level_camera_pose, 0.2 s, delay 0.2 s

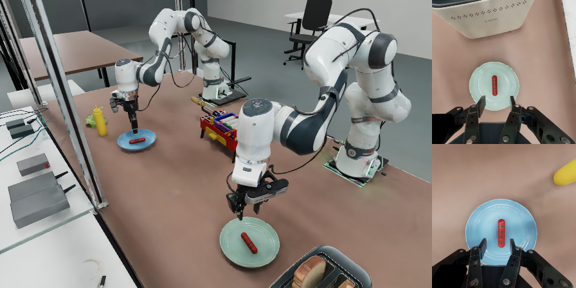R -423 716 1235, -1 100 -1, -39 0 92, 48. L 93 622 573, 0 100 -1, -90 0 -44, 48. Camera 806, 0 55 84, 100 0 0
R394679559499600499461500592048 L523655393500600499410500456048

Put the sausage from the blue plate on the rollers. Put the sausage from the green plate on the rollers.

R394679560500600500461500592048 L526668397501600500410501456048
